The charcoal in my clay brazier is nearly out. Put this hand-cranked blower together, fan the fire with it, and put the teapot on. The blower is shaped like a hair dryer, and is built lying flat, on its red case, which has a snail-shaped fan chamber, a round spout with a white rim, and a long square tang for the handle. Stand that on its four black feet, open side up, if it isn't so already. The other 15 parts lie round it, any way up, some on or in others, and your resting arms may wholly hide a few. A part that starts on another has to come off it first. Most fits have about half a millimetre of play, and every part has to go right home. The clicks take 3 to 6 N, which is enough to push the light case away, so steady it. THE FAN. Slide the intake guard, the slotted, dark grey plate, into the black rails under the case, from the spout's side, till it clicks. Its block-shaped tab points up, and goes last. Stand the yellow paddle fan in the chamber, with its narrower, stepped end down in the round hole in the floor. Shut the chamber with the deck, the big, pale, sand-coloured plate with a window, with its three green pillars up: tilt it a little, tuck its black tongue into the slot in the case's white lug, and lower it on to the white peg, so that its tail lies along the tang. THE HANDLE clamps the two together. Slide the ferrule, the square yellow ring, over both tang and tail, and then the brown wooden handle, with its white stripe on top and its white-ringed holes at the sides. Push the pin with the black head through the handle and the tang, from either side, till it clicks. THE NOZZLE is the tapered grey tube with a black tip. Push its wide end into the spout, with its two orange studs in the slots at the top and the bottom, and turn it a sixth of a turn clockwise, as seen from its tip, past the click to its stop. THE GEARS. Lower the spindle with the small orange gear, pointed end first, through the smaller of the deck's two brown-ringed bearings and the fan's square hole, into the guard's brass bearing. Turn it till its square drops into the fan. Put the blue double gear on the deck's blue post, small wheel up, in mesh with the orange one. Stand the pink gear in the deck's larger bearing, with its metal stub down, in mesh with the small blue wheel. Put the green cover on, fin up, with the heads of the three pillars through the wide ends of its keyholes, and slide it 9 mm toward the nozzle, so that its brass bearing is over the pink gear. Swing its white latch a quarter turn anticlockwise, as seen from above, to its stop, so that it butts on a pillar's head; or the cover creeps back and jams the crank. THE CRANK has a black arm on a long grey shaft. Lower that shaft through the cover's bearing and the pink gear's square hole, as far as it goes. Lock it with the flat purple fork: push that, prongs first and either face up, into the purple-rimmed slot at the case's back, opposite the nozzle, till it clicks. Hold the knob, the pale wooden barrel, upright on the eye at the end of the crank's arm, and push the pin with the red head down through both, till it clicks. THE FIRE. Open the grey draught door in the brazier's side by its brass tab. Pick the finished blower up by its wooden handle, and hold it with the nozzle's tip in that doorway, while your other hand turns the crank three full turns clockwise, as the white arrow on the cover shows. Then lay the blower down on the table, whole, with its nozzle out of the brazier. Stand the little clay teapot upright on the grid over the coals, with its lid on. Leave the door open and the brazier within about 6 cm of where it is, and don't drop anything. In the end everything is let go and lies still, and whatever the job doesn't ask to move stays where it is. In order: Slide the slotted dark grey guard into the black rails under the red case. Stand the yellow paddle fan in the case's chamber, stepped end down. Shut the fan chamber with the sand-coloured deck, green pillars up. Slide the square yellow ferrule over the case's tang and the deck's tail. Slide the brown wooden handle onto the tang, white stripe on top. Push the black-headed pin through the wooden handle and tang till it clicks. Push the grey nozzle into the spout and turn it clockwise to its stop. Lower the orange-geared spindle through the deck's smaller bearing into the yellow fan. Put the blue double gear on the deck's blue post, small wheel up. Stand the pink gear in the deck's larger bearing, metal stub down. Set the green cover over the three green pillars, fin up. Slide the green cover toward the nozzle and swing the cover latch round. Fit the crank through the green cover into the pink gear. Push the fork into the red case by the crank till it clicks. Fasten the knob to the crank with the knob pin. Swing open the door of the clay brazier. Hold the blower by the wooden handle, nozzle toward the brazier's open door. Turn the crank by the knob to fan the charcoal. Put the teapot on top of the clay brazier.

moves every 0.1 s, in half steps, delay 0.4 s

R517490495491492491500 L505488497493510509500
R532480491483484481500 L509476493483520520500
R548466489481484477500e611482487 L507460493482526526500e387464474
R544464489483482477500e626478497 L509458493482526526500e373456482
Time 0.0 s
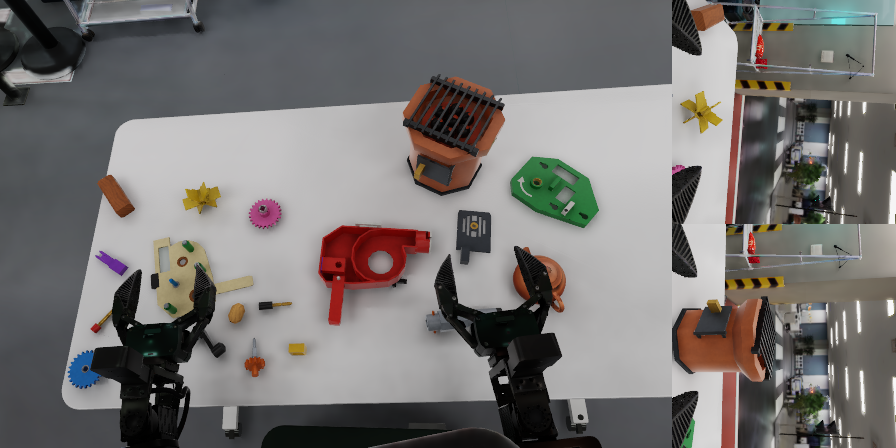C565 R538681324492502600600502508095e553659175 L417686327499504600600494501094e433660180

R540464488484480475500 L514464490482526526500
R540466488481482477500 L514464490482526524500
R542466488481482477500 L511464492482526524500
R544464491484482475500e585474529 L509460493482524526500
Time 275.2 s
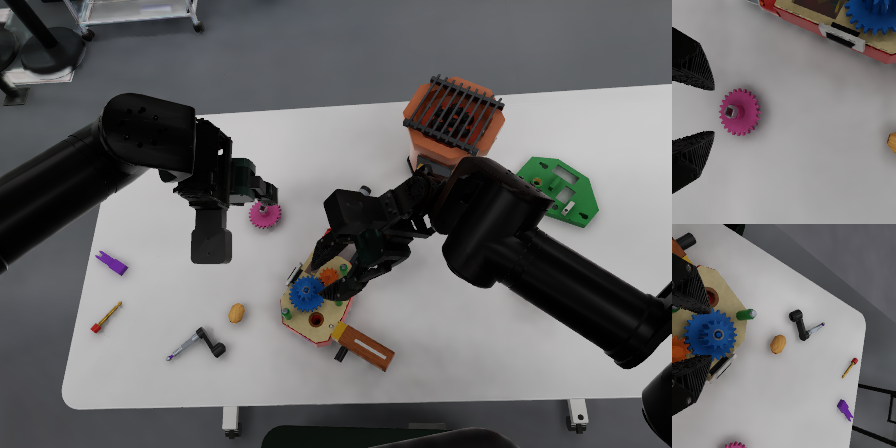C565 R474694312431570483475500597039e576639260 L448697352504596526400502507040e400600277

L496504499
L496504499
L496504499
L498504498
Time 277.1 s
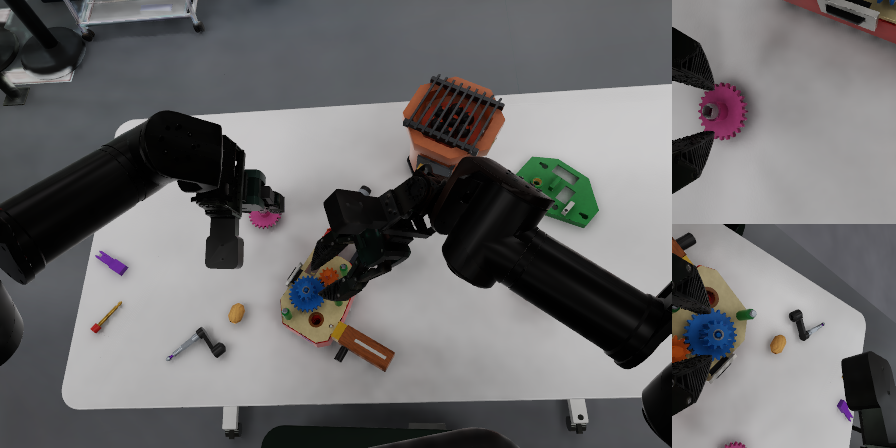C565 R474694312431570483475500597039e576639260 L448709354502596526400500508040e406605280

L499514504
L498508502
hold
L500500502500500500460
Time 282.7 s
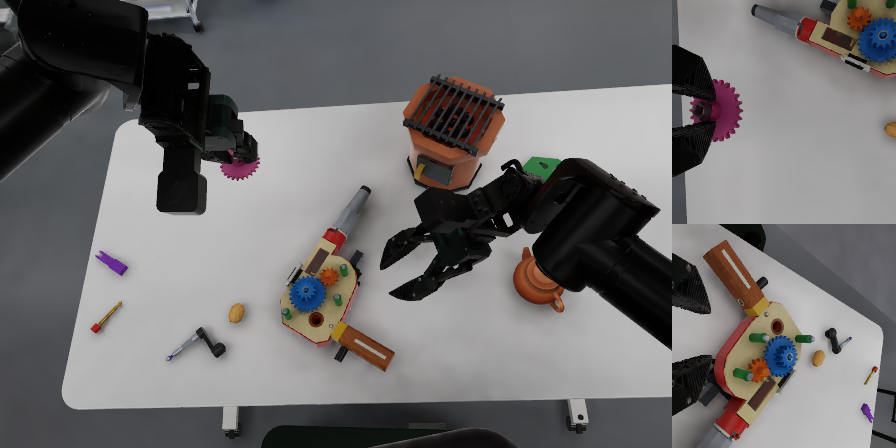C565 R502694311431570483475500597039e594635251 L448667355502597525400501508020e402586278

L658462407474488419490e451538464
L651428410473482413490e446538457
L632398417469476410490e443538449
L604376431467470412490e444534443
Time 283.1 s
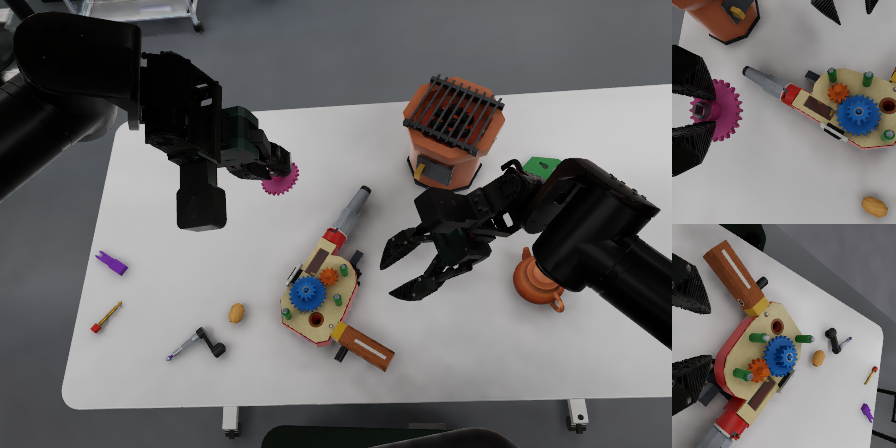C565 R502694311431570483475500597039e594635251 L472667343538591516408538502020e396591274

L570370452466464416490e447530439
L537374471465462424490e451526436
L506392487466460432490e455520436
L484412498468458443490e459512437
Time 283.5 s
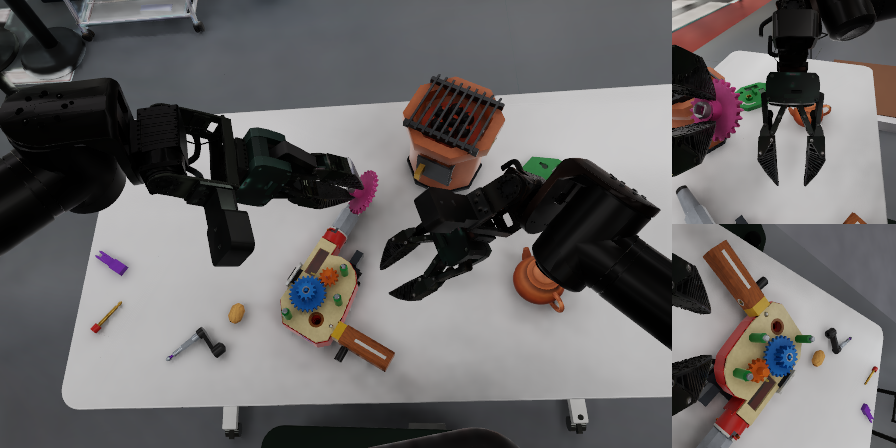C565 R502694311431570483475500597039e594635251 L500646328584552512451584475020e385598265

L470440499469460455490e465508440
L466462499471464465490e472504447
L466480499476470474490e478500456
L472490496482480483490e485498467
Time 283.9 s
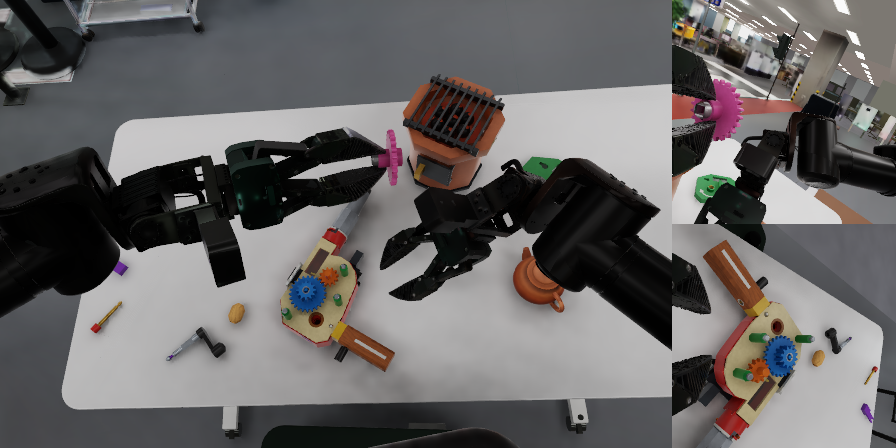C565 R502694311431570483475500597039e594635251 L502623327594511533508585448020e376602253

L484496498491488491490e491498480
L494498499497494495490e497500493
hold
hold
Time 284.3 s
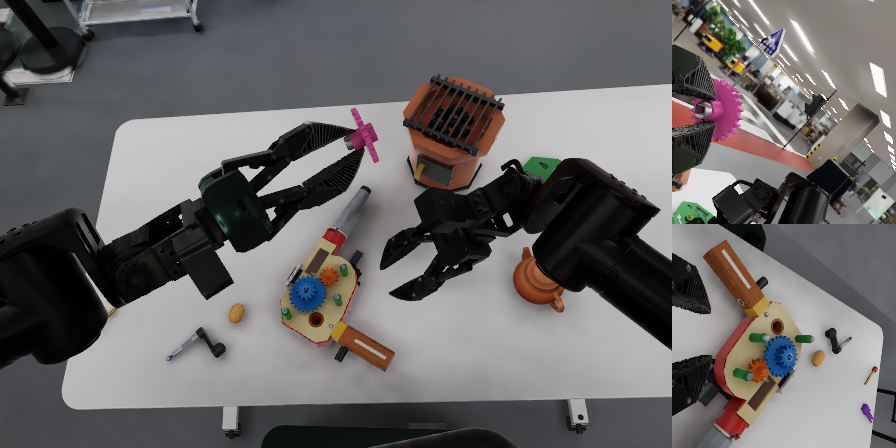C565 R502694311431570483475500597039e594635251 L495618327586501552536571439020e371602244

hold
hold
hold
hold
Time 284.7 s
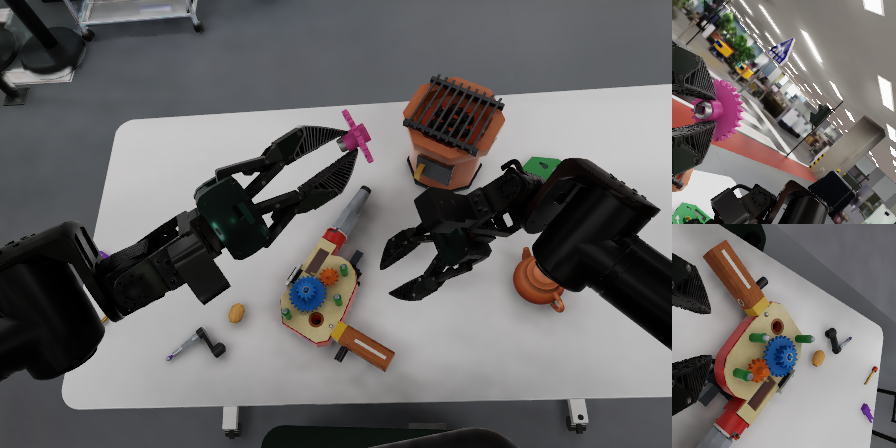C565 R502694311431570483475500597039e594635251 L495617327584500554539569439020e371603243

L500528500
L500558500
L500572500
L498574502
L500576502
L500574500
L500574500
L500572500
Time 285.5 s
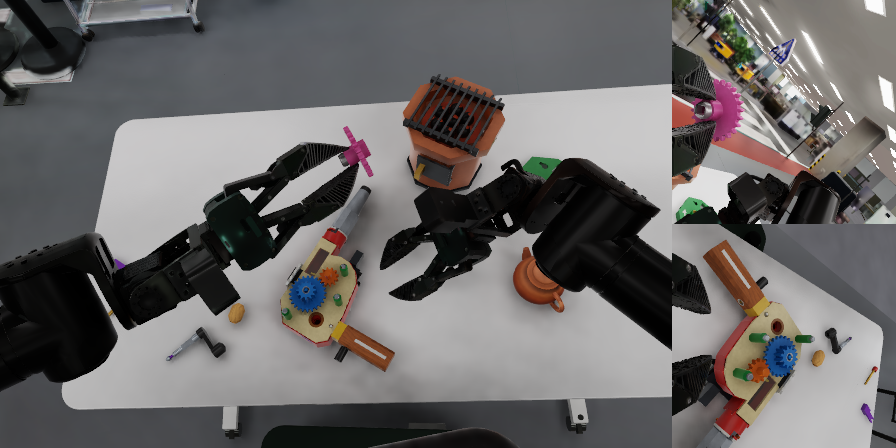C565 R502694311431570483475500597039e594635251 L494628327584499554539570440020e372606244

L500570500
L500544498
L500534500
L500532500
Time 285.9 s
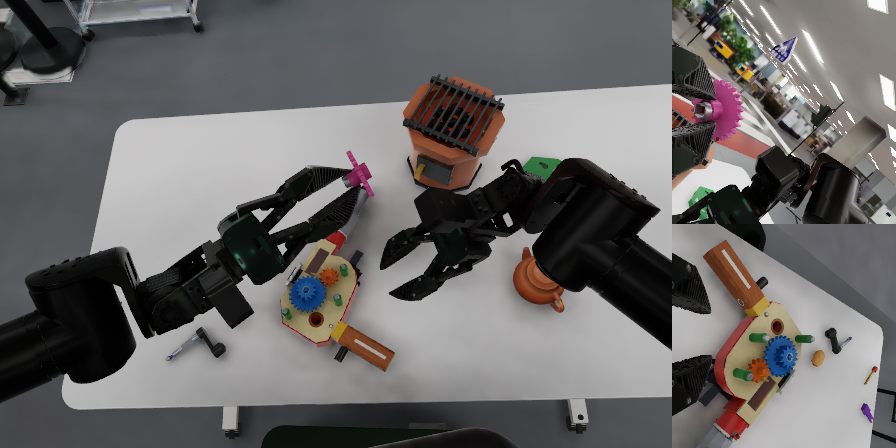C565 R502694311431570483475500597039e594635251 L494642328584499554540569440020e374610246

L500536498
L500530498
L500524498
L500522500
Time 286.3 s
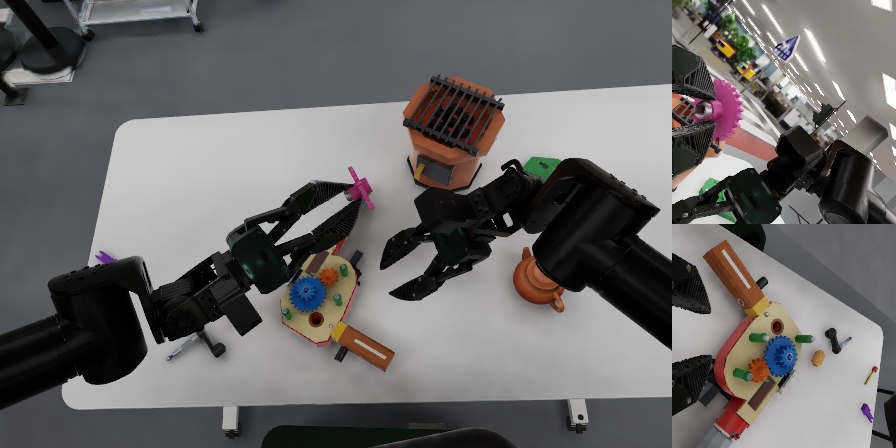C565 R502694311431570483475500597039e594635251 L494649328584499554540569440020e376614248

L500520500
L502518498
L502518498
L502516498
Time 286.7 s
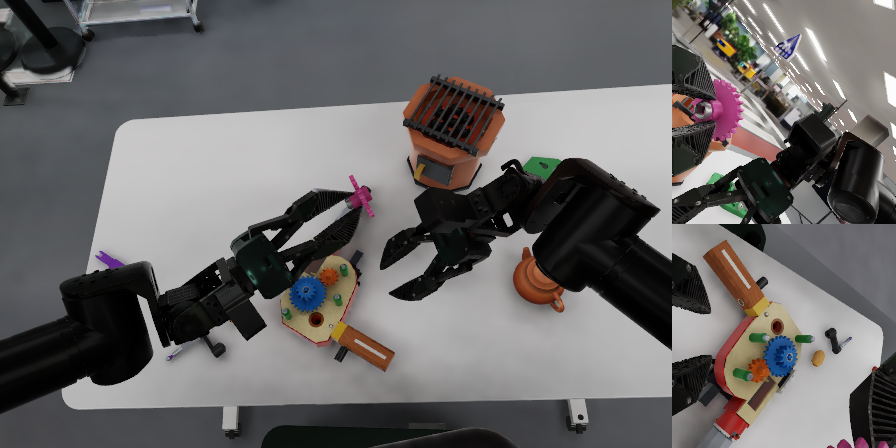C565 R502694311431570483475500597039e594635251 L494654328584500554540569440020e377616249

L500510498
L500504498
hold
hold
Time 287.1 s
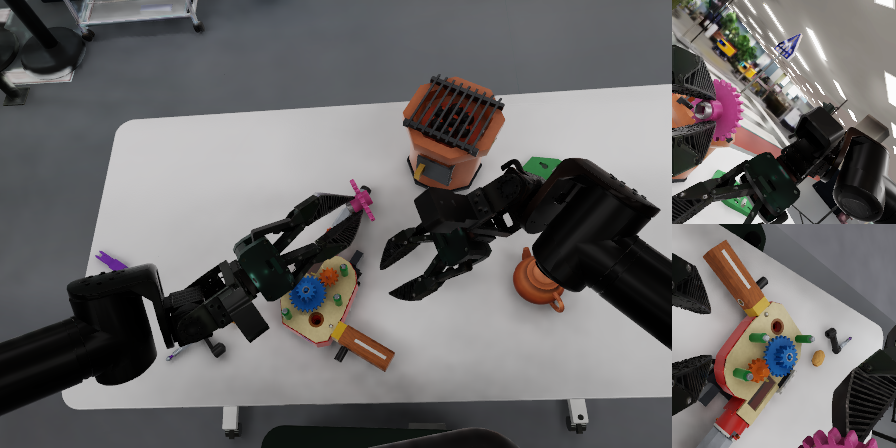C565 R502694311431570483475500597039e594635251 L494656328584500554540569439020e378617249

R507486507485504504500
R514470516472506508500
R519460531468510509500
R517458533468510511500
R517458531468510511500
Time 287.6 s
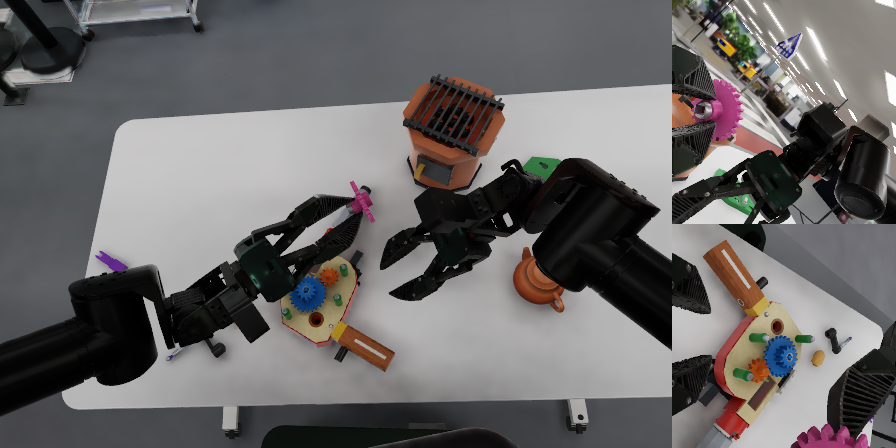C565 R502694311431569481475502597039e594635252 L494657327584500554539569439020e378617250

R517458531468512511500
R517458531470512512500
R517458531470512514500
R517456531469514515500
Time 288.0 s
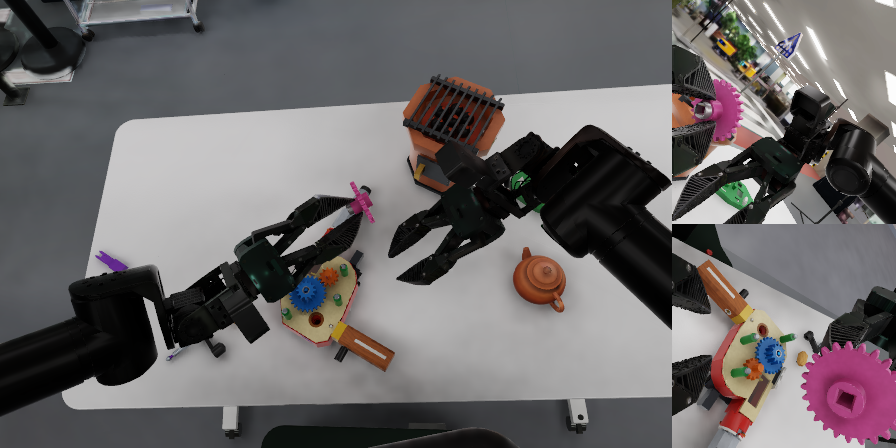C565 R506685315424556468480526595039e589633258 L494657327584500554539569439020e378617250

R519456531471516516500
R519454531473516516500
R519454531473516518500e488476523
R517452531475516520500e489476521
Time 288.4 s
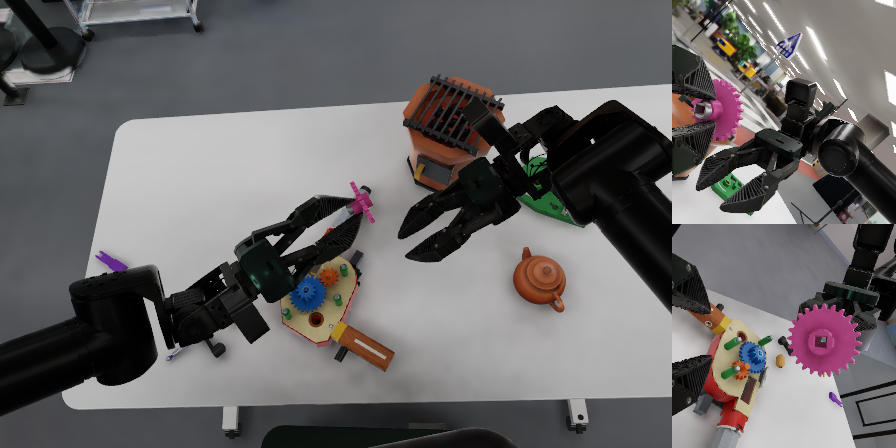C565 R509677320416541464484545588039e584631262 L494657327584500554539569439020e378617250

R524460530475516516500
R518456529477518521500
R515452533478520523500
R499466520487512516500
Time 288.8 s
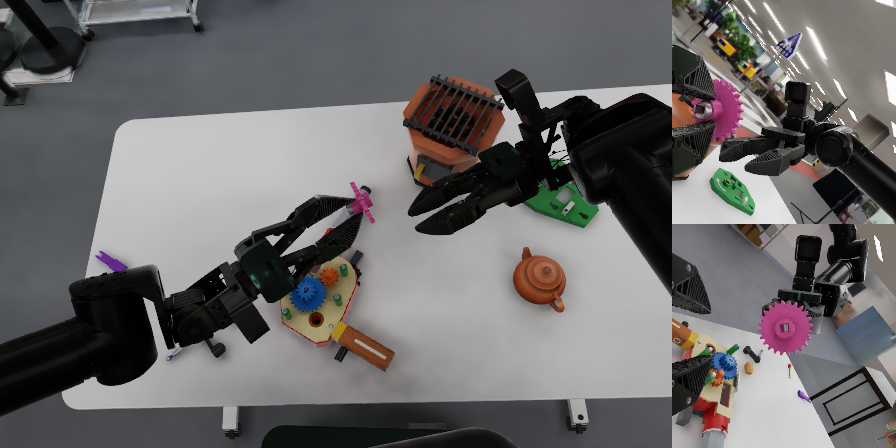C565 R513667326408522468486559579039e582628266 L494657327584500554539569439020e378617250

R485484506495506507500
R478492499497502504500
R484494498497502504500
R488494500497504504500
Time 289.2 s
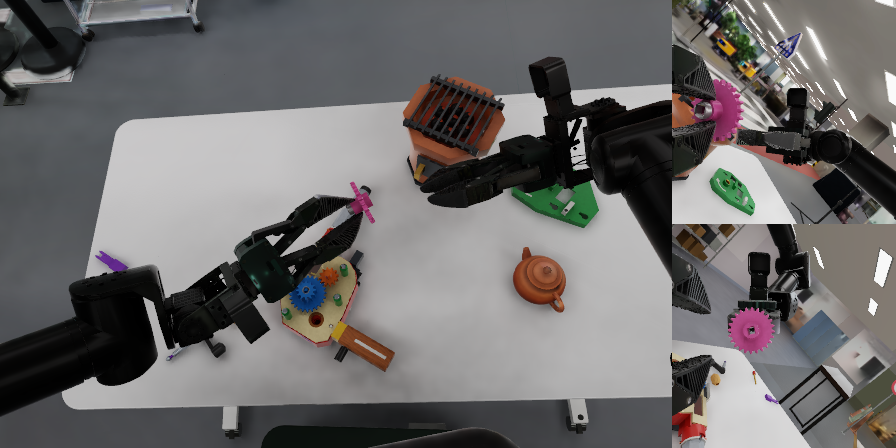C565 R516659331403505477486568572039e581627267 L494657327584500554539569439021e378617250

R486494500e508496499
R488496500497502504500e508494499
R492502499
hold
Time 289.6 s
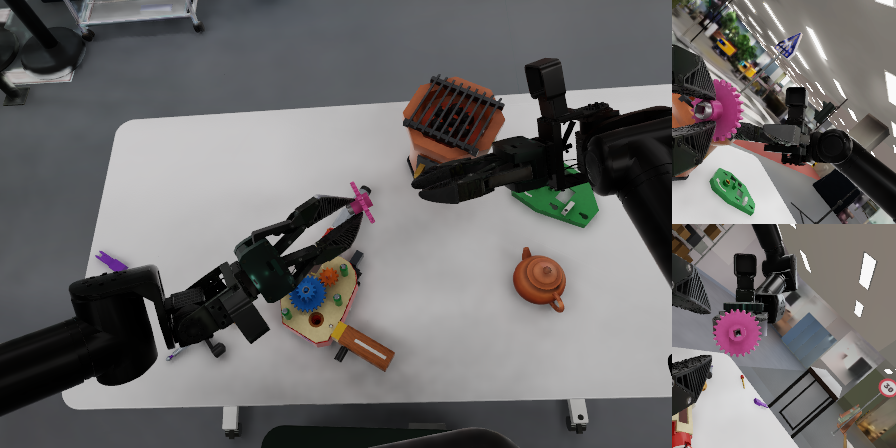C565 R512657331402501479485569571039e581628266 L494657327584500554539569439021e378617250

hold
hold
hold
R480498497503500496500
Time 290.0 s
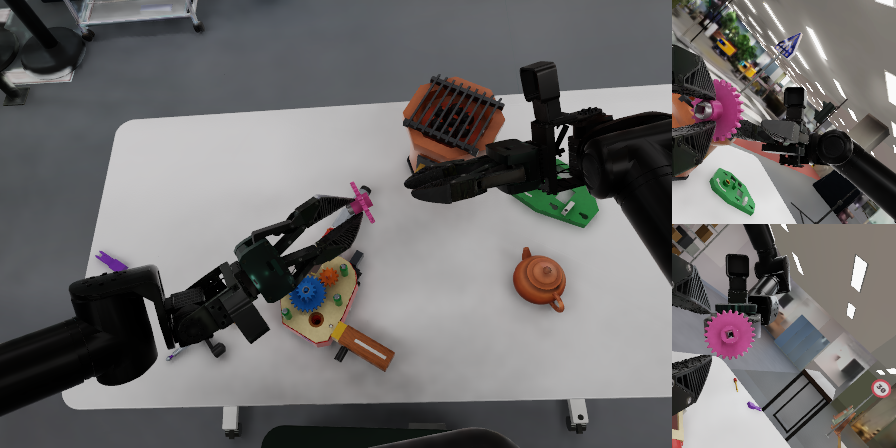C565 R510657331402499480485570570039e582627266 L494657327584500554539569439021e378617250

R463496492503502494500
R463494488
R473498490
R477500494
R477500494
R479498495
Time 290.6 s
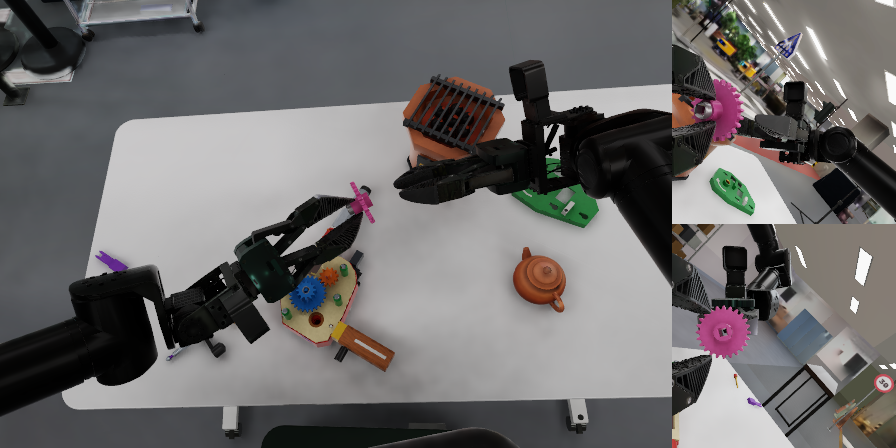C565 R505656330402502480487569571039e583628265 L494657327584500554539569439021e378617250

R481498495
R488498496
R486500496
R484500498
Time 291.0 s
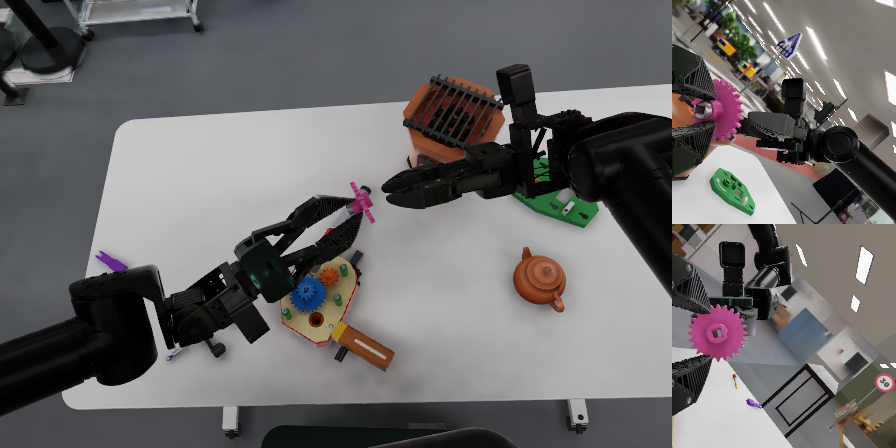C565 R501656329402503481488569571039e583629264 L494657327584500554539569439021e378617250

R483498495
R488498496
R494498499
R498500500500500500461
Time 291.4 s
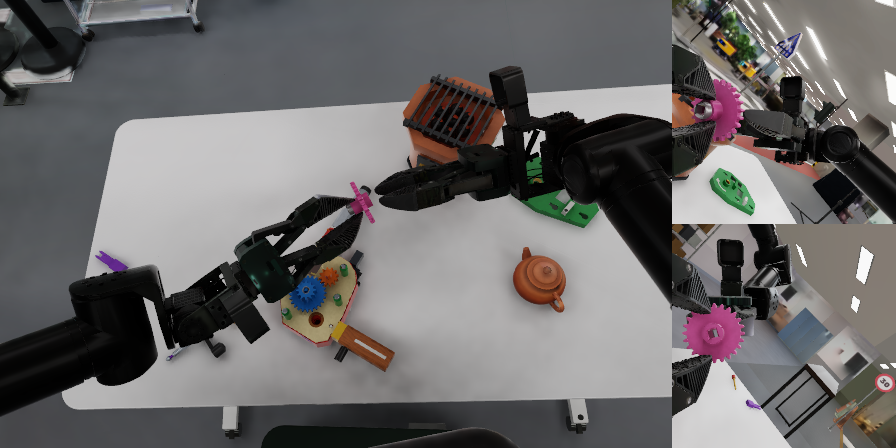C565 R499657329402503481488569571039e582630264 L494657327584500554539569439021e378617250

R498500500500500500461
R498498500500500500468
R498498500500500500481
R498500500500500500481
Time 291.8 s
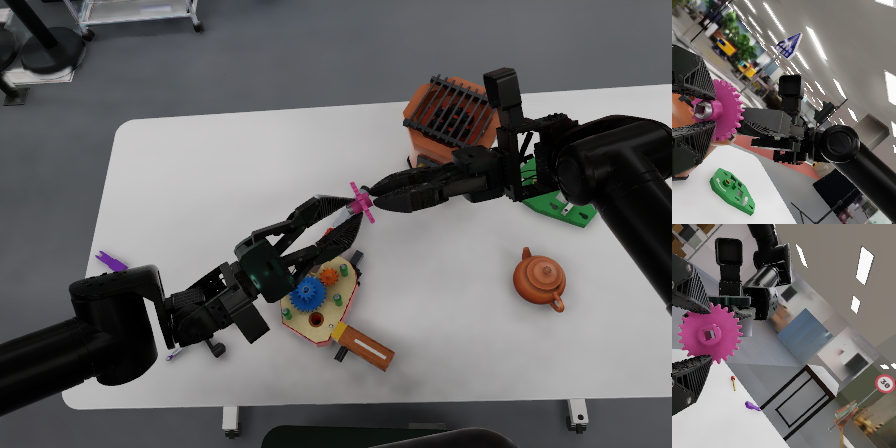C565 R498656328402502481488569571035e582630264 L494657327584500554539569439021e378617250

R500500500500500500481
hold
hold
hold
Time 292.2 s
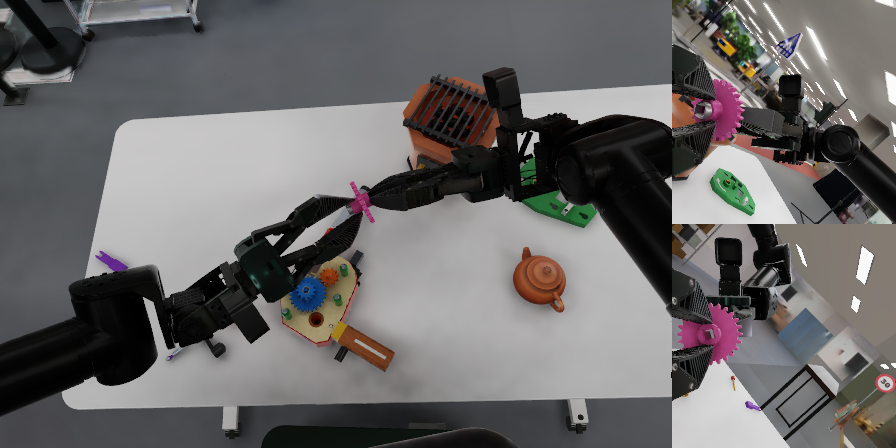C565 R497656328402503481488569571020e582630264 L494657327584500554539569439020e378617250

hold
L500500500500500500514
L500500500500500500509
L500500500500500500507
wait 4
L491500493
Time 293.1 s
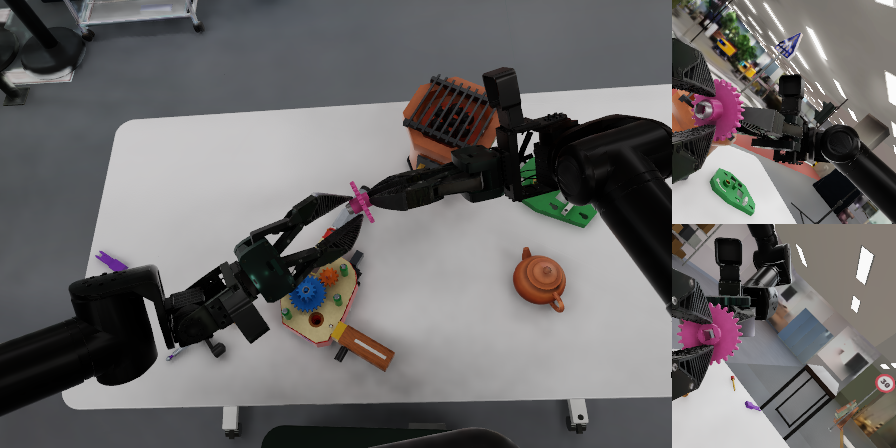C565 R497656328402503481488569571020e582630264 L494657327584500554539569439028e378617249

L480500487
L467502481
L463502478
L469502481
L476502484
L480502487
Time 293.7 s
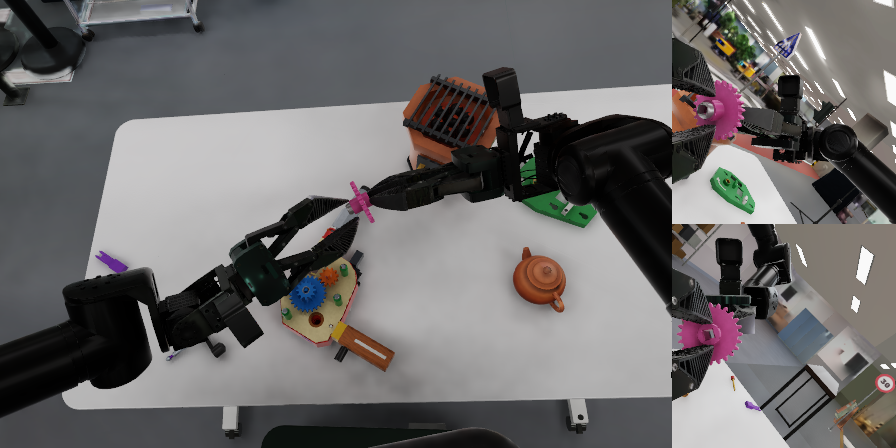C565 R497656328402503481488569571020e582630264 L491657325584500554539569440028e376616247

L482502487
L483500489
L485500490
L485500492
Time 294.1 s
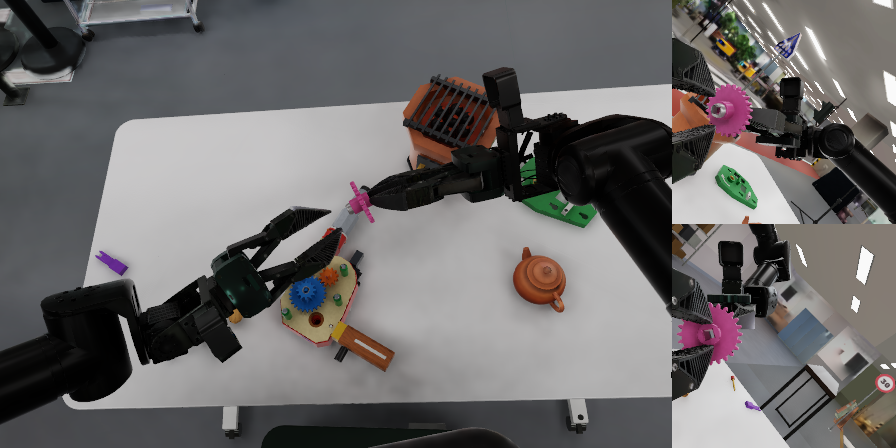C565 R497656328402503481488569571020e582630264 L486657322584500554539569439028e374614244

L487502492
L489502492
L495502495
hold
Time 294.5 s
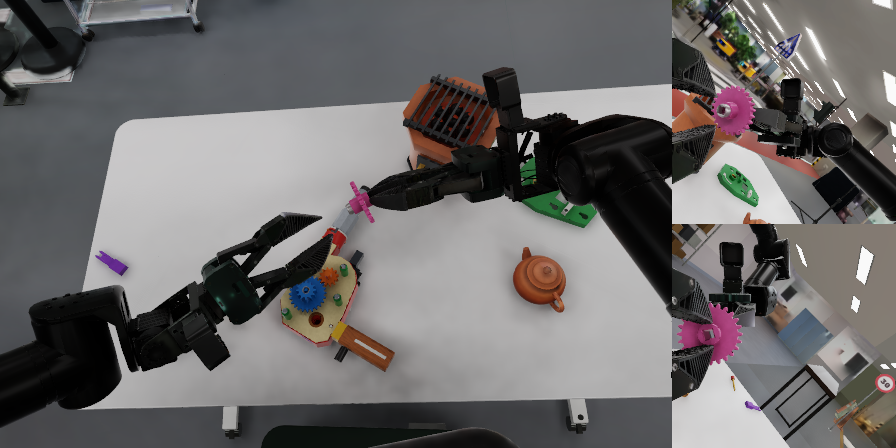C565 R497656328402503481488569571020e582630264 L483657320584500554539569439028e372613241

hold
hold
L471500493
L443500487
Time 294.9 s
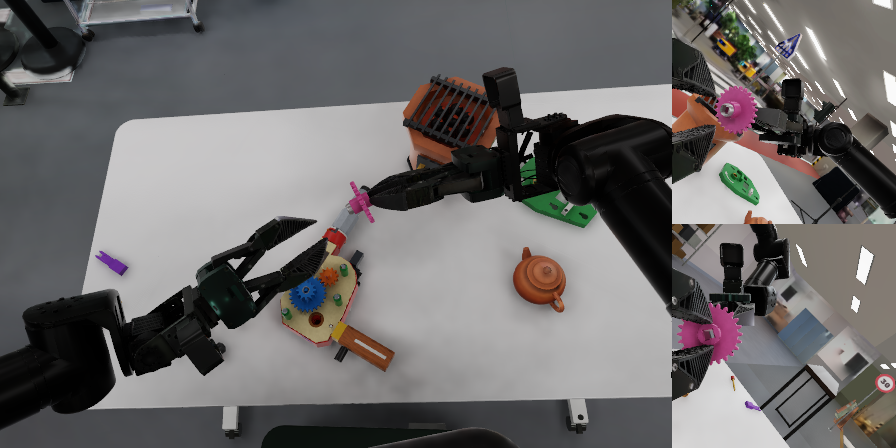C565 R497656328402503481488569571020e582630264 L482657319584500554539569439028e372612240

L423506500
L426506509
L433506514
L456504511
L464504509
L465500507
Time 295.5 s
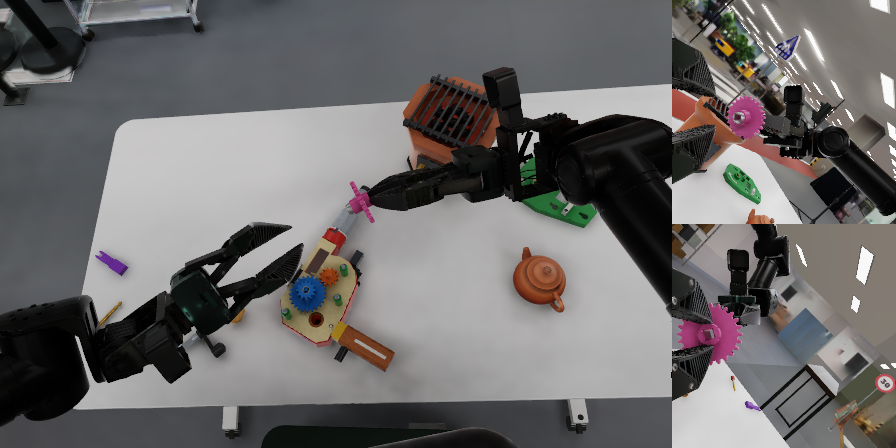C565 R497656328402503481488569571020e582630264 L470657318585499553539569439028e370609236

L462502510
L470502508
L475502506
L479502507
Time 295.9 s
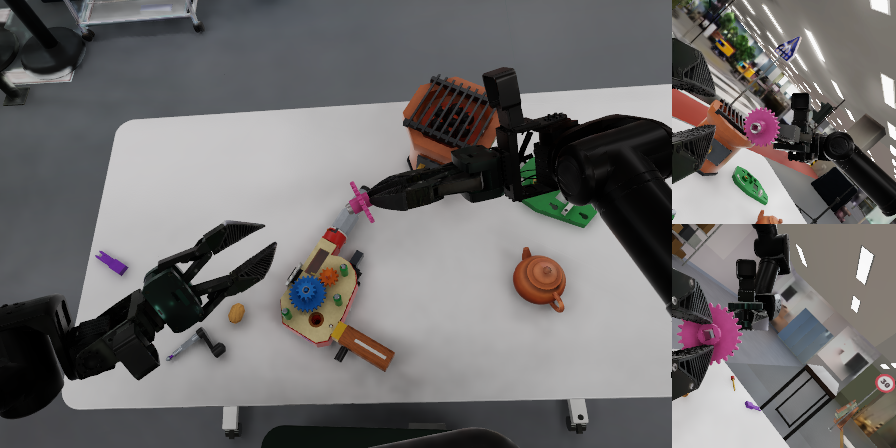C565 R497656328402503481488569571020e582630264 L463657319584499554539569439028e369608234

L481502507
L481502505
L481502505
L483502505
